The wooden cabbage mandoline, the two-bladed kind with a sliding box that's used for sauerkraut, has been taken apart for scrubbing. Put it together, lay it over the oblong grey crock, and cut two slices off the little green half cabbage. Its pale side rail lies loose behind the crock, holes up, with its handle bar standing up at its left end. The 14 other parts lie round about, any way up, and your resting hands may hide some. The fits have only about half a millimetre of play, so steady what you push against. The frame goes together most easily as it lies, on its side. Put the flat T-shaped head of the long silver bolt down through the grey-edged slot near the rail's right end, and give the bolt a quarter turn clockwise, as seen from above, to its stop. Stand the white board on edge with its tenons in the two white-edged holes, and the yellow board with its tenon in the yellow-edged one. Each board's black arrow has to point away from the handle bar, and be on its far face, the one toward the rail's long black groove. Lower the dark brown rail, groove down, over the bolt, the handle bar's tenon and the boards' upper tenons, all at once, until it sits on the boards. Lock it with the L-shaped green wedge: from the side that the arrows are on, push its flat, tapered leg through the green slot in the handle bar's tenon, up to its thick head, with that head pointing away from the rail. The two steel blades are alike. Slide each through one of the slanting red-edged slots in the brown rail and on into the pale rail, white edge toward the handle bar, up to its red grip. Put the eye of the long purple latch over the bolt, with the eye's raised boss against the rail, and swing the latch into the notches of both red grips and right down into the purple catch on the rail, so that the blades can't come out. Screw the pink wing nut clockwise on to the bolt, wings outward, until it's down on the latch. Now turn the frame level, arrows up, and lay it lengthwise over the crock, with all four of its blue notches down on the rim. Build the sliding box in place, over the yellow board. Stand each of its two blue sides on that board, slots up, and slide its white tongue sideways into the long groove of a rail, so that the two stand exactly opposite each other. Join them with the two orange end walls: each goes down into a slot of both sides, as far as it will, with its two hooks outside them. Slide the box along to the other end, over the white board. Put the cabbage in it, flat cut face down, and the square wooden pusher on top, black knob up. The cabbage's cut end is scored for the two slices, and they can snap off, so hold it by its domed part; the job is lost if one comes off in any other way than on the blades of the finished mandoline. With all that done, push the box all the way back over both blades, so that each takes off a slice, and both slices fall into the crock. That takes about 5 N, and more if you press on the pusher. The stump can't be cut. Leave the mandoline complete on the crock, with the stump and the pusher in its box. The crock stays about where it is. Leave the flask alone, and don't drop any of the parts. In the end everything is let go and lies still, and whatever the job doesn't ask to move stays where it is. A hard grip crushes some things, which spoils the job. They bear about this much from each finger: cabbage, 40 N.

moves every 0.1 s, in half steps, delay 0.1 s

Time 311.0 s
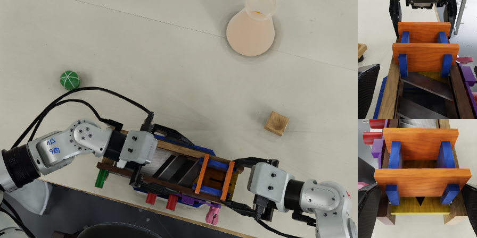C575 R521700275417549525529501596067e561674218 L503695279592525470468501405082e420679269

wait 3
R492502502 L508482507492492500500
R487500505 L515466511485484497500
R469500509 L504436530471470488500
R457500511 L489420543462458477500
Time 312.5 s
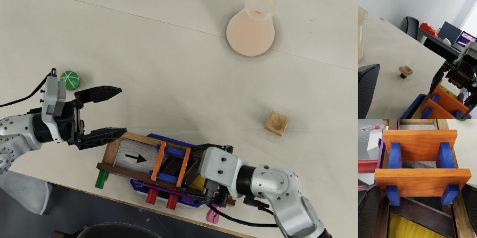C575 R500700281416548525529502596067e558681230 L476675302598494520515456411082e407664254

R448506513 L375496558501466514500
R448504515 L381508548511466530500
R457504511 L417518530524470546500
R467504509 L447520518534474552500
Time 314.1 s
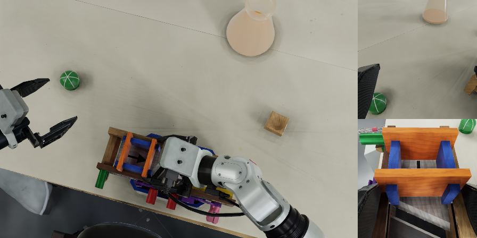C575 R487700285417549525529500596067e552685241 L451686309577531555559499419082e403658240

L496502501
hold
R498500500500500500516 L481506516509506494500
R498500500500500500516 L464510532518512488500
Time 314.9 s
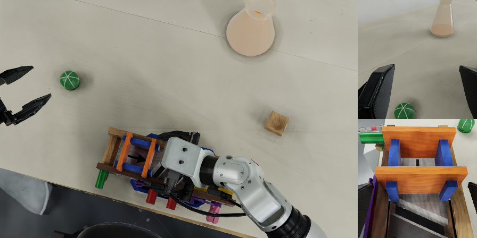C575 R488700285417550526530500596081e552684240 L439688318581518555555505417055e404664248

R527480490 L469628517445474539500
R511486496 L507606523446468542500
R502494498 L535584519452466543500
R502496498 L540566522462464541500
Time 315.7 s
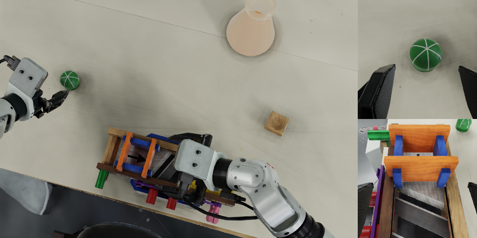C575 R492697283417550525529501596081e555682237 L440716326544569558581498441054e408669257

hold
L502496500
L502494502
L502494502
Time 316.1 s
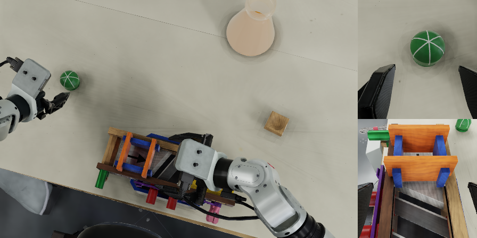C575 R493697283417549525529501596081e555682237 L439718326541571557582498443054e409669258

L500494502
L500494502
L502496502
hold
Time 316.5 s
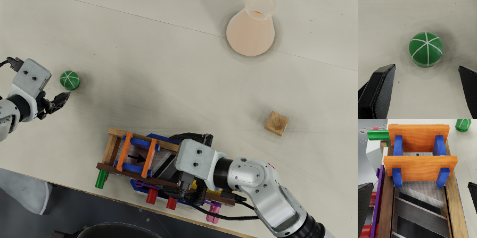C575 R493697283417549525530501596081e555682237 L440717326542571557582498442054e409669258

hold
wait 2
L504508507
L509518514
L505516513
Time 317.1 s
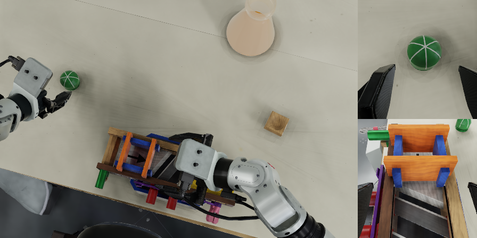C575 R493697283417549525530501596081e555682237 L441717327543570557581498442054e409670258

L500522510
L504520509
L506520511
L504514507
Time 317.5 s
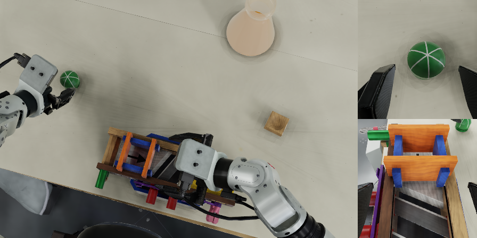C575 R493697283417549525530501596081e555682237 L442720329542570558582498443054e411672260

L503514505
L506514507
L506514507
L506512507
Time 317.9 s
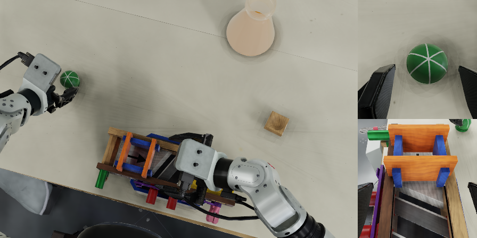C575 R493697283417549525530501596081e555682237 L443722330541571557582499443054e412674262

L506512507
L505508505498500500495
L503506503498500500495
L502506500498502500495
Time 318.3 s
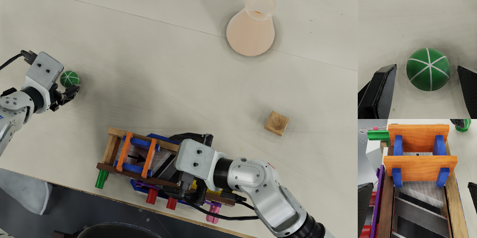C575 R493697283417549525530501596081e555682237 L443723332541571557582499443051e413675263

L502506500500502500495
L502504500500502500495
L504502499500500500495
L502504498500500500495
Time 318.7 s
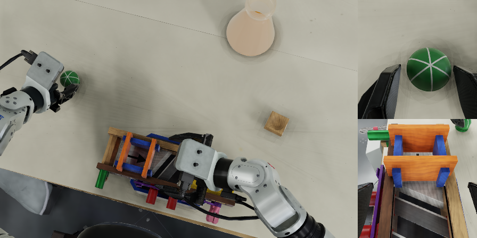C575 R493697283417549525530501596081e555682237 L443723332541571557582499442044e413675263

L502502498500500500495
L502500500500502500495
L502498502500500500495
L500498502500500500495
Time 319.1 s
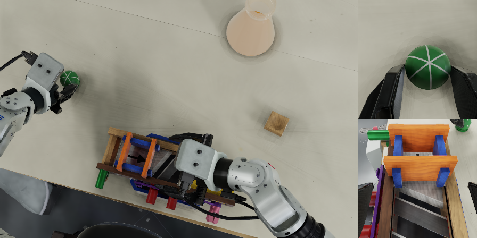C575 R493697283417549525530501596081e555682237 L443724331541571557582499442038e413676263

L500500500500500500495
L500498500500500500495
L500498502500500500508
hold
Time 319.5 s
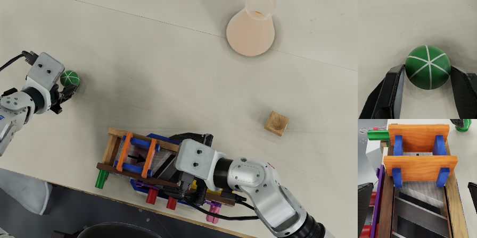C575 R493697283417549525530501596081e555682237 L443724331541571557582498442038e413676263

hold
hold
hold
R498486502500496502500 L500490498
R497472505502492502500 L500478498
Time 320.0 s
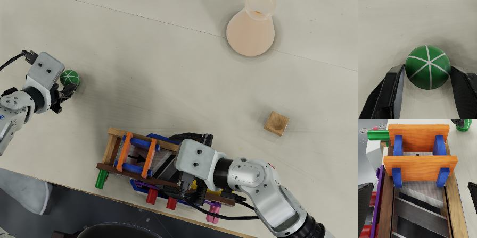C575 R493696283417549525529501596081e555681238 L443724332541571557582499442038e413675263

R496458509503488503500 L507452494502502502500
R496454509503488503500 L515430495505506503500
R497470507501492504500 L536406478502520502500
R498488502 L552392464502532498500
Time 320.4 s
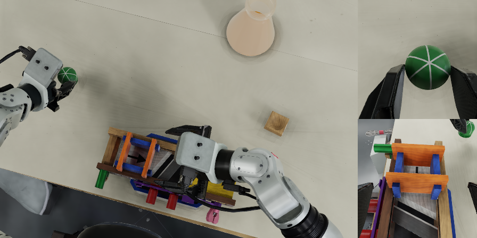C575 R492690284414547520523499597081e555679241 L444715331541572556580501440038e412671262

L566392445498546492500
R498496500 L574400435496558489500
R498496500 L576414426496564489500
L572426425496568491500
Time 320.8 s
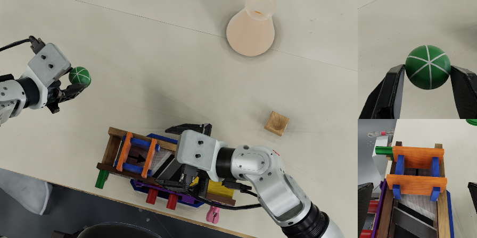C575 R492689285414547519522500598081e555678241 L456696322559569541560497420038e411662262

L569442422496568493500
L567452422496568493500
L568468418497570497500
L566474416500570500500
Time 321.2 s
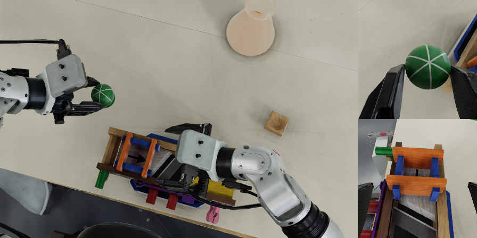C575 R492689285414547520522500598081e555678242 L469685309575566512521493403038e412659264

L563490411505568505500
L561502405506568509500
L541522417508550510500
L521536438510530510500
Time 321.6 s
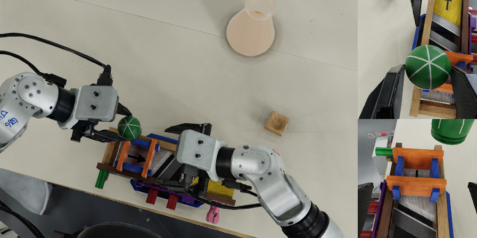C575 R492689285414547519522500598081e555678242 L481682293572567482480496402038e415660268

L504536462508512507500
L500524482507504503500
L499510494
hold
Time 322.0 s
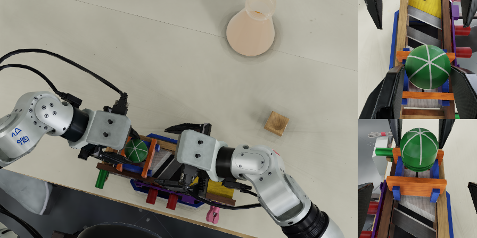C575 R492689285414547519522500598081e555678242 L482688286567571479471498404038e415661268

hold
hold
hold
hold
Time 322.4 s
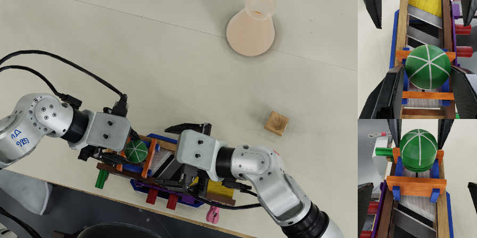C575 R492689285414547519522500598081e555678242 L482688286567571480472499404038e414661267

hold
L500502500
L498504500
L498506500
L498506500
L498506500
L498506500500500498500
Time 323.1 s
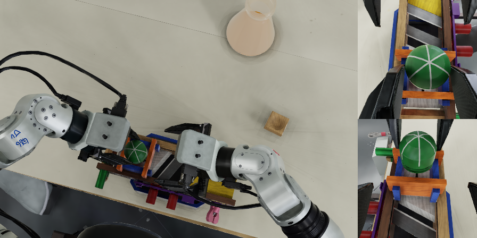C575 R492689285414547519522500598081e555678242 L482688286568571479472499404038e414661267

L498504500
hold
hold
hold
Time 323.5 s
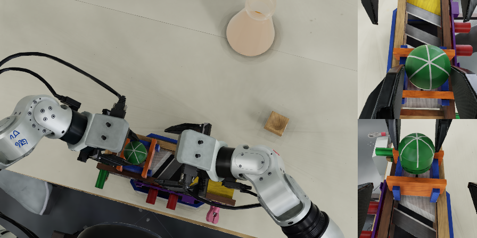C575 R492689285414547519522500598081e555678242 L481689286568570479471499404038e414661267

hold
L500502502
L500504502
L500506502
L500508500
L500508500
L500508500
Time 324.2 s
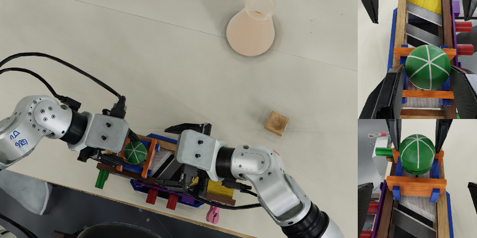C575 R492689285414547519522500598081e555678242 L481690286568570479471499404038e414662266

L500508500
L502508500
L502506500
L502504500
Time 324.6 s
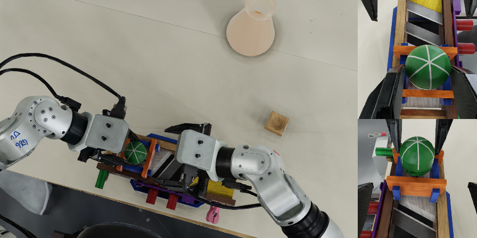C575 R492689285414547519522500598081e555678242 L481690286568570479471500404038e414662266

L500504498
L500504498
hold
hold
hold
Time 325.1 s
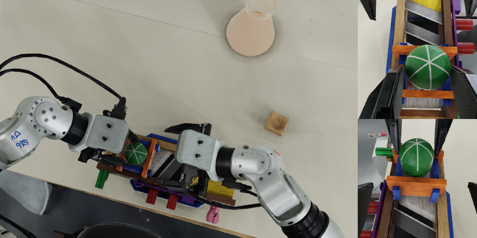C575 R492689285414547519522500598081e555678242 L481691286568570479471499404038e414662266

L500502502
L500504502
L500504502
L500506500
L500506500
L500506500
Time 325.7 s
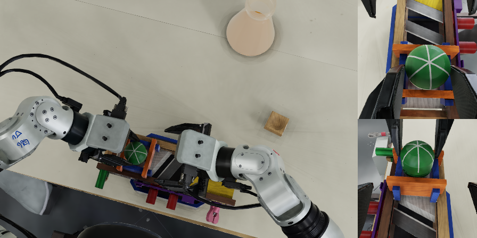C575 R492689285414547519522500598081e555678242 L481692286568570479471499404038e414662266

L500504500
L500504502
hold
hold
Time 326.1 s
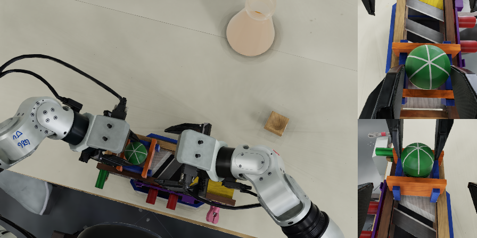C575 R492689285414547519522500598081e555678242 L481692286568570479471499404038e414663266

hold
hold
L500504498
L500506498
L500508500
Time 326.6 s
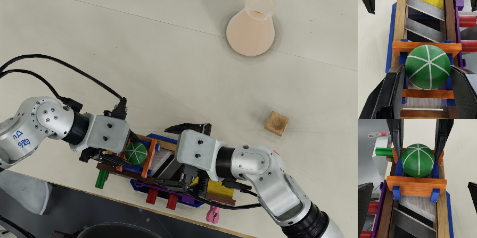C575 R492689285414547519522500598081e555678242 L481693286568570479471499404038e414663266

L500506500
L500508500
L500508500
L502508500
